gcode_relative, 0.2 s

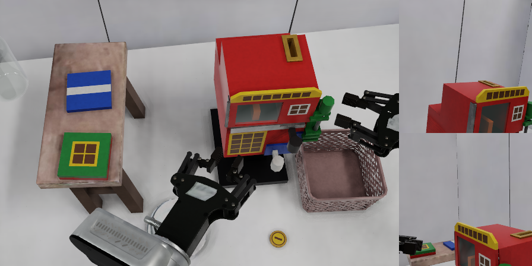R 409 -163 278, 53 84 -9, 85 -53 0, 32. L 350 19 284, 79 -60 -13, -58 -80 16, 25. Camera 109 81 834, 46 -6 -88, -12 -99 0

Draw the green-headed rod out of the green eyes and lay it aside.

T1 G91 G1 X7.0 Y11.5 Z-1.7 A0.0 B0.0 C0.0 S27.5
T2 G91 G1 X3.0 Y-5.4 Z5.6 A5.0 B6.2 C0.2 S24.0
